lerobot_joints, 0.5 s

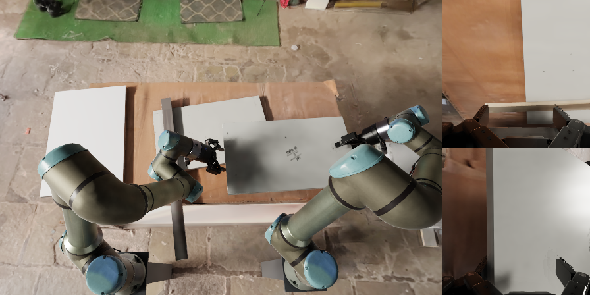R joints 40 -69 96 -89 -70 -57, 475 -557 108, -3 58 -82, -3 81 58, 88. L joints 48 -64 123 -184 -121 36, 441 -51 77, 3 -70 -71, 100 5 0, 88. Camera 7 -13 1176, 41 -2 -91, -3 -100 1
{"right_j1.pos": 40.2, "right_j2.pos": -68.7, "right_j3.pos": 96.5, "right_j4.pos": -89.1, "right_j5.pos": -69.6, "right_j6.pos": -56.5, "right_grip.pos": 100, "left_j1.pos": 48.0, "left_j2.pos": -64.3, "left_j3.pos": 123.4, "left_j4.pos": -183.8, "left_j5.pos": -120.5, "left_j6.pos": 36.3, "left_grip.pos": 100}

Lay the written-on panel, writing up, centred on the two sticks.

{"right_j1.pos": 55.4, "right_j2.pos": -69.0, "right_j3.pos": 97.1, "right_j4.pos": -94.6, "right_j5.pos": -64.0, "right_j6.pos": -44.3, "right_grip.pos": 99, "left_j1.pos": 64.5, "left_j2.pos": -67.2, "left_j3.pos": 123.9, "left_j4.pos": -173.4, "left_j5.pos": -128.0, "left_j6.pos": 51.1, "left_grip.pos": 100}
